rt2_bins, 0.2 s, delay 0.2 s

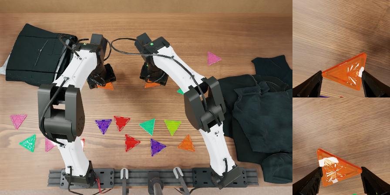R 388 -11 50, -3 -1 -100, -31 -95 2, 62. L 377 203 52, -3 -1 -100, 34 -94 0, 62. Camera 26 28 899, 32 0 -95, -1 -100 0

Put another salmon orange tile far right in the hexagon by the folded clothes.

0 131 130 125 128 129 119 98 132 129 125 128 128 137 98
